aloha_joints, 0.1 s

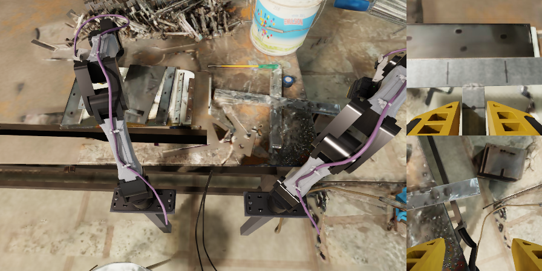R joints -46 95 89 -59 -12 -24, 297 -479 181, 44 -16 -88, -34 -94 0, 56. L joints 15 123 104 -54 -34 -71, 435 431 92, 8 60 -79, 100 -2 9, 20. Camera -197 25 803, 48 0 -88, 3 -100 1
[0.261, 2.149, 1.813, -0.948, -0.597, -1.232, 0.22, -0.802, 1.654, 1.554, -1.024, -0.205, -0.411, 0.60]

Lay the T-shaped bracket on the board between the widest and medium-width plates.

[0.265, 2.192, 1.848, -1.025, -0.613, -1.242, 0.00, -0.802, 1.654, 1.554, -1.024, -0.205, -0.411, 0.61]
